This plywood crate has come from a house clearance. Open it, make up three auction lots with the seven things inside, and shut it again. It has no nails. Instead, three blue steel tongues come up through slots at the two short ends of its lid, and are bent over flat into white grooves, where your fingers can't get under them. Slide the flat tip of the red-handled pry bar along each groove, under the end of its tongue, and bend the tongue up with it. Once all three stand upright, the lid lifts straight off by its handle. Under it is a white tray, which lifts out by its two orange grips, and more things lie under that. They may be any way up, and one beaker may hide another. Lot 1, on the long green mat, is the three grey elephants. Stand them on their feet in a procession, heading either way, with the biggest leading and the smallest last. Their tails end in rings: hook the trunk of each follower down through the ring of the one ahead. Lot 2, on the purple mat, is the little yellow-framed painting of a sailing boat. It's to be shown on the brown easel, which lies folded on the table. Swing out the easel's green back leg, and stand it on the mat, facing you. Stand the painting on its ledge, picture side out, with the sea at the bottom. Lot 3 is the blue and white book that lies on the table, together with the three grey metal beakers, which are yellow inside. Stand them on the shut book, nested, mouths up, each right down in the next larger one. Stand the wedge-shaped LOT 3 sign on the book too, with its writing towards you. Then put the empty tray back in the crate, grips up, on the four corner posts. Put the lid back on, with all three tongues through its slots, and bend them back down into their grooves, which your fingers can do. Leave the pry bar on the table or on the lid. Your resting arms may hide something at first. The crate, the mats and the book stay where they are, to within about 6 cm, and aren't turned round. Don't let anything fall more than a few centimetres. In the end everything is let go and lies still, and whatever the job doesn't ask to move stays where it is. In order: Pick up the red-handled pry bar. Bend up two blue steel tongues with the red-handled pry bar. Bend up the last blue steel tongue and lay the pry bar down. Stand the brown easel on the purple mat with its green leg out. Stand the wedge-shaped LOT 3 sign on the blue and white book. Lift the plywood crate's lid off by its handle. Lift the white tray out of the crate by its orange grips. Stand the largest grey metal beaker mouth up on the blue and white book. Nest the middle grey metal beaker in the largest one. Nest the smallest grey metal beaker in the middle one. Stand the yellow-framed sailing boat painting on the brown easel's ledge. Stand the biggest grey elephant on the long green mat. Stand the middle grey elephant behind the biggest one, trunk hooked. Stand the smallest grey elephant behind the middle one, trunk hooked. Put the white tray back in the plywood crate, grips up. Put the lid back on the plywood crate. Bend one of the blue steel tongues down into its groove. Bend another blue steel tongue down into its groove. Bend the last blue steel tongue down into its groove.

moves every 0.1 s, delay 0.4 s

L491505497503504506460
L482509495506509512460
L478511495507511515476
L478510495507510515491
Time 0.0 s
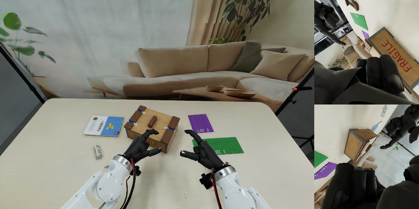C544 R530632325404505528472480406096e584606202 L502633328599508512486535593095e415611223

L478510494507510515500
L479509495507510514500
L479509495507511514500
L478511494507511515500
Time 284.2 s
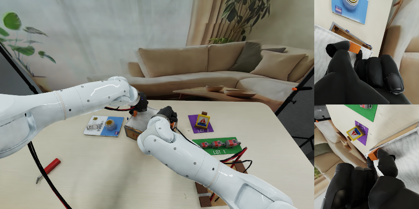C544 R518632358520596518470524408025e565604271 L473633378468595494548521585022e418555297

R498499504500503500490e487503497 L497499509500502500490
R498501503 L497500508
R499500502 L498500505
L498499503
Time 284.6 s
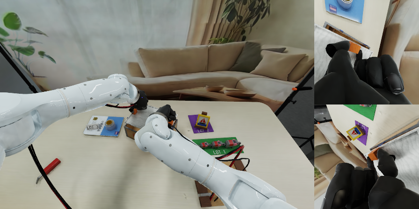C544 R518632360521596518468524408025e562604273 L473633381468595495550521584022e420555298

L498499502
L498499502
L498499502
L498499502
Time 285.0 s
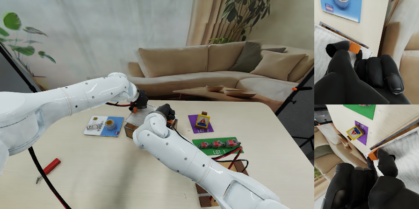C544 R517632361521596518466524409025e559604272 L473633383468595496551521583022e422556299

L498499502
L498499501
L498499501
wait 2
R500507499 L498506500
R499513499 L498513500
R499519499 L498519499
R500521499 L498520499
R501519499 L499518499
R501516498 L499516499
R500514499 L499514500
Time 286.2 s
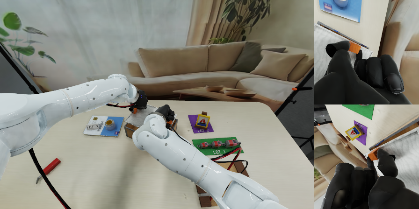C544 R516635362521596518466524409025e559605271 L472636384468595496551521583022e422557299

R500513499e496504494 L498512500
R500513499e496505493 L498513500
R500515499 L499514500
R501515499 L499514499
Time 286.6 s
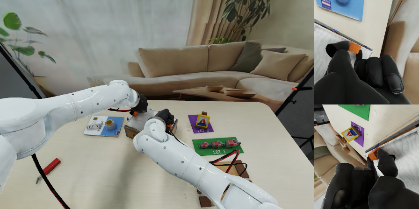C544 R517641362521596518466524409025e558606270 L472642383468595496551521583022e424560299

R501513498 L499512499
R501511498 L499510499
R500510499 L499509500
R500510499 L499508500
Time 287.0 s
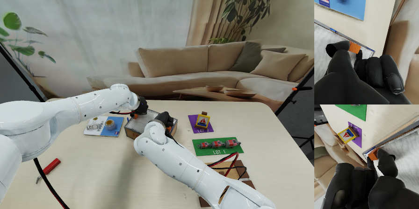C544 R516645362521596518466524409025e556607268 L472646384468595496551521583022e426562299

R500510499 L499509500
R501509499 L499508499
R500506498 L499505499
R500504498 L499503500
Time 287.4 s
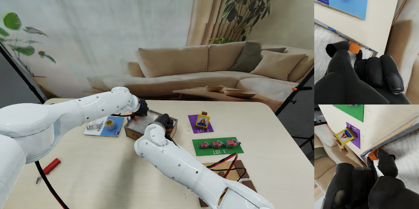C544 R516649362521596518466524409025e556607268 L472650384468595496551521583022e428564299

R500504498 L499503499
R500503498 L499503499
R500503499 L499503499
R500503499 L499503499
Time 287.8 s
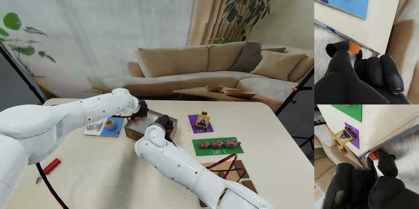C544 R516650362521596518466524409025e555608267 L472651384468595496551521583022e428565299

R500503499 L499502499
R500502499 L499502499
R500502499 L499502499
R500502499 L499502499
R500502499 L499502499
R501502499 L499502499
R501502499 L499502499
R500502499 L499502499
R500501499 L499502499
R501501499 L499502499
R501501499 L499502499
R500501499500500500516 L499502499500500501518
R500501499500500500516 L499502499500500501518
R501501499499500500508 L500501499500500500509
R499497502 L505499498
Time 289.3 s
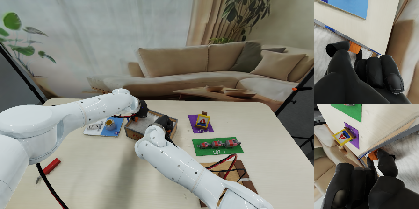C544 R516651362521596518466525409025e555608267 L472652384468595496551521583022e429565299

R499496502 L505499498
R499497501 L505499499
R499498501 L504499500
R500487501 L503487500
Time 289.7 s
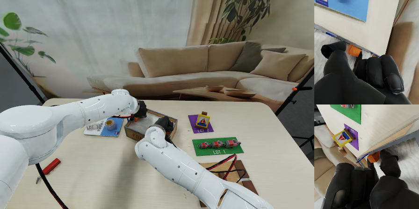C544 R517652361521596517466523409032e556608267 L470652384466594496550521584032e428565299

R500475501 L501476500
R502462500501498500500 L500463501500500498500
R504458497501496500500 L501458501499500497500
R511472490501489499500 L499464503499500491500
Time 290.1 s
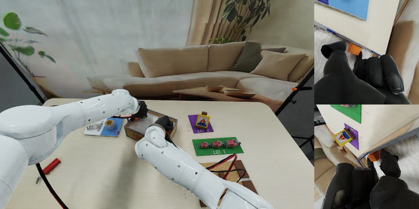C544 R517650361521596516466523409032e557607268 L471651383467594496551521584033e427564299

R517488483500483497500 L497473503498500484500
R523500478499482496500 L492482503497498483500
R520500478500481497500 L493483504498498483500
R521500478500481497500 L493485504498498483500
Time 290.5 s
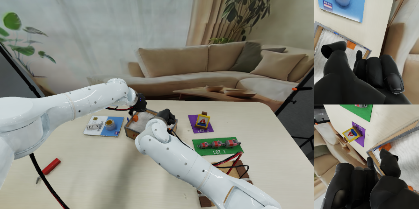C544 R518636359520596519474524407032e564606267 L472636384474596495552519583033e421559298

R522500477499482496500 L490486504497498483500
R522500478499482496500 L491486504497498482500
R521500478499481496500 L491486505497497482500
R523501478499482496500 L493493503498498491500e498498499
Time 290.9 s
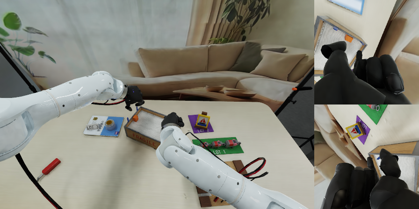C544 R527636351519595524501524403032e584604259 L470629385500600490554508584033e415558296

R522501478500482496500 L496499502e500496501
R522502478499482496500
R523504478499482496500
R523505479499482496500
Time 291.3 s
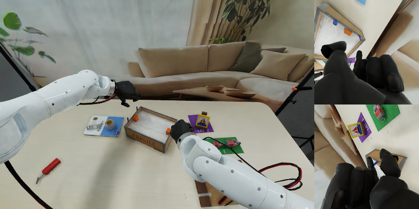C544 R535636342517595527529522407032e603595249 L467624386522597486553500585033e412559294

R523507478498482495500
R523508478499482495500
R524509478499482496500
R524513478498482496500
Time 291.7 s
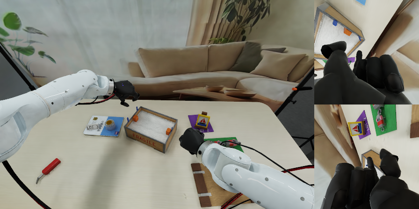C544 R543637334514594531554520418032e616579241 L467624386521597486553500585033e412558294

R525514478498483495500
R524515478498483495500
R524516478499482495500
R525517478499482496500
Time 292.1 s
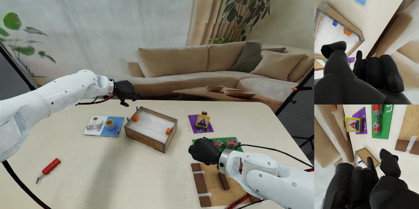C544 R551639325509593534575516436032e623564236 L467624386521597486553500585033e412558294

R525517479498483496500
R524516479498483496500
R523516479498483496500
R516511488499490497500
